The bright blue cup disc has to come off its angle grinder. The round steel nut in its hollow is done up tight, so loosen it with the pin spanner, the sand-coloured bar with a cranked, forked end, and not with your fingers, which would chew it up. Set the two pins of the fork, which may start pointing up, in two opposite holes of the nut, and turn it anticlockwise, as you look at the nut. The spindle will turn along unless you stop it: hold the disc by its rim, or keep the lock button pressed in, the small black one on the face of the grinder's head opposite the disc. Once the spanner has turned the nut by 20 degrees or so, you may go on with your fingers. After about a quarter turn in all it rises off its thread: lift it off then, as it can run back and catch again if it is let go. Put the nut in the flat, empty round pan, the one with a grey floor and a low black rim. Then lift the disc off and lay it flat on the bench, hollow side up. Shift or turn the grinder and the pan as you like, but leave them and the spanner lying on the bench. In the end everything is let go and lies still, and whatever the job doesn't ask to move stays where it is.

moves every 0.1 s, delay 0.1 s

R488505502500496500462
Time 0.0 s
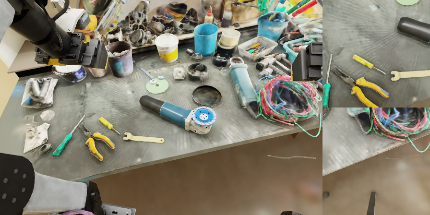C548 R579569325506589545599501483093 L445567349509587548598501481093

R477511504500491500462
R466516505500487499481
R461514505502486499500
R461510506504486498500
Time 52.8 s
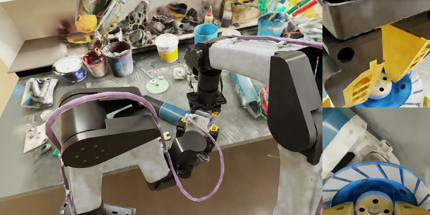C548 R525625347500600500598500519027 L523623342541519589591501458067

R499476499499496500490
R501471503499497500490
R503467509
R507466519501498501490 L500500500499500501526
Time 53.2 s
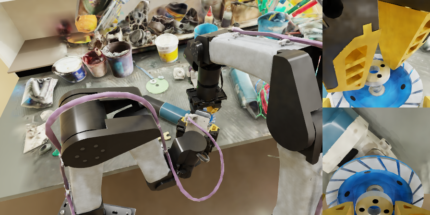C548 R524620348500600500598500520027 L523623342541519589591501458067

R512468526501499501490 L500501500499500501526
R514474521500499500490 L500500500499500501522
R517482525501500500490 L501496500
R518488527502500500490 L502493500501500497500
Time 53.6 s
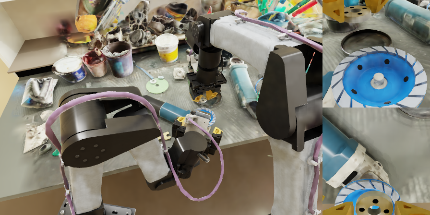C548 R525613358499600505598500520027 L522625342540523589591503458092

R517489530504500501490 L502492500501499497500
R518494534505500501490 L503491504500499497500
R518497535506500501490 L505490507498499498500
R515498534507499501490 L506490509497500499500
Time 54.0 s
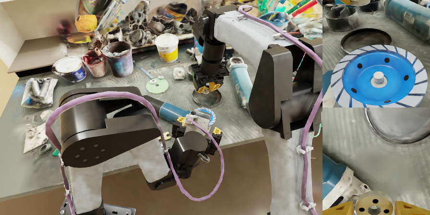C548 R529614369498600509599500517027 L522625342540523589591504458092

R513509530504499501490 L506489510497500499500
R511515529503499501490 L505491509497500499500
R509518527 L505493508497501500500
R507509521503498501490 L505493505
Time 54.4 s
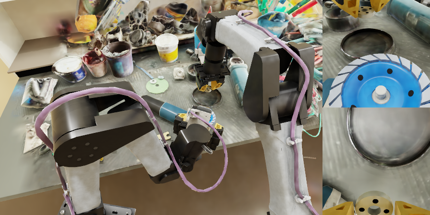C548 R533621375499600507599500516027 L524624345539527588591503459092

R505504519504498501490 L505492504
R504500519505498501490 L505491504
R504501518505499501490 L505491505501500497500
R505503516504499501490 L504491505501500496500
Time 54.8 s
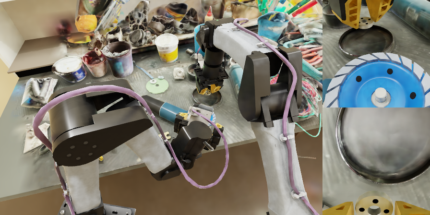C548 R533627378499600506599500516027 L524625346539529587591504458092

R506502515504499501490 L505492504501500497500
R506499515505499501490 L504494504
R506497516505499501490 L504494504
R505497515505499501490 L504495504
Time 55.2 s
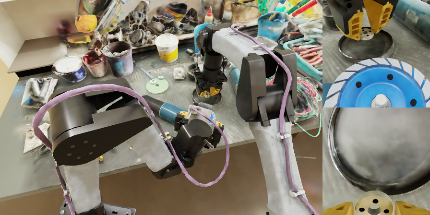C548 R534631379500600504599500516027 L524624347539529587591503458092

R505499515504499501490 L504496504
R505497513504499501490 L504496503
R505493513505499501490 L503497503
R505490512505499501490 L503498502
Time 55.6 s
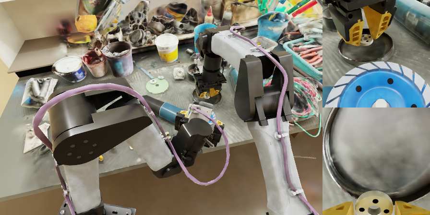C548 R534634380500600504599500516027 L525624348539528587591502458092

R505489511505499501490 L503498502
R505489511505499501490 L503498502
R505489511505499501490 L502499501
R504490510504499501490 L501498501
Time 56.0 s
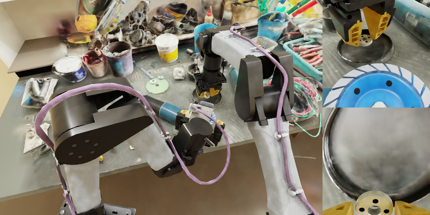C548 R534634381499600505599500516027 L525624348539528587591502458092

R502493506503499501490 L501498501
R500497502 L501498501
R499501498 L501498500
R499501498 L500498500
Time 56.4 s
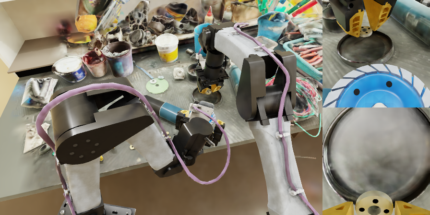C548 R535631384499600509599500517027 L525624348539528587591502458092

R499501498 L500498500
R499501498
R499501498
R499501498
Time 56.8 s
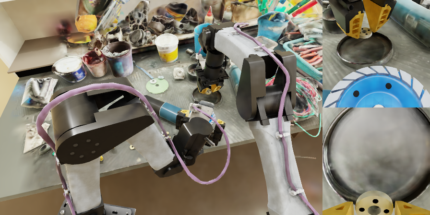C548 R535631384499600509599500517027 L526624348540528588591501458092

R499501498
hold
hold
hold
